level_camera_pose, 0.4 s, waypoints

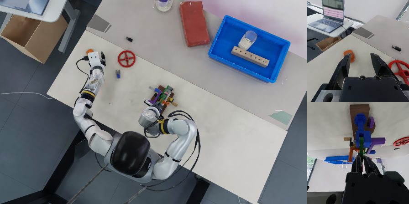R 28 1317 223, 32 79 53, -84 -1 54, 7. L -285 1397 498, -15 45 88, 98 -2 18, 47. Camera 1468, 0 98 17, 100 0 0
R507829306532579553416499554007 L429849374485545588598498518047

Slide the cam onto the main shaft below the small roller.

R507829306532579553416498554000 L423853372477550583596501527047
